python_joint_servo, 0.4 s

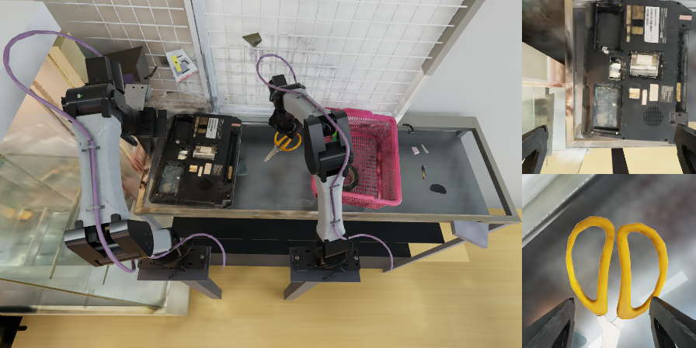R joints 17 124 98 -54 10 54, 444 -123 63, 22 -12 -97, -61 -79 -4, 51. L joints 12 74 91 -80 6 11, 273 268 301, 46 -2 -89, -1 -100 1, 90. Camera -175 -19 896, 47 -1 -88, 1 -100 2
right.servo_j([0.300, 2.164, 1.706, -0.937, 0.175, 0.944])
right.gripper.move(0.051)
left.servo_j([0.209, 1.297, 1.582, -1.391, 0.113, 0.192])
left.gripper.move(0.090)

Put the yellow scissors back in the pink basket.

right.servo_j([0.308, 2.237, 1.665, -0.864, 0.212, 0.990])
right.gripper.move(0.052)
